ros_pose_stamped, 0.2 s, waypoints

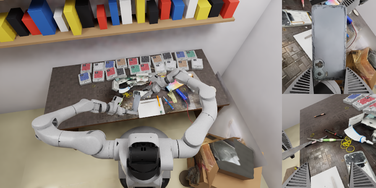R 542 -1 128, -9 76 -65, 94 -15 -30, 91. L 377 80 116, 17 -72 -68, -50 -65 57, 73. Camera -174 -2 1274, 53 1 -85, -1 -100 -2
right_pose: {position: {x: 0.5423, y: -0.0006, z: 0.1279}, orientation: {x: -0.727, y: -0.543, z: -0.211, w: 0.363}}
right_gripper: {position: 0.0908}
left_pose: {position: {x: 0.3772, y: 0.0805, z: 0.1158}, orientation: {x: 0.892, y: -0.208, z: 0.178, w: 0.360}}
left_gripper: {position: 0.0730}

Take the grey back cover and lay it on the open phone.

right_pose: {position: {x: 0.5223, y: -0.0005, z: 0.1479}, orientation: {x: -0.717, y: -0.494, z: -0.240, w: 0.429}}
right_gripper: {position: 0.0917}
left_pose: {position: {x: 0.3872, y: 0.0754, z: 0.1258}, orientation: {x: 0.853, y: -0.216, z: 0.210, w: 0.427}}
left_gripper: {position: 0.0696}
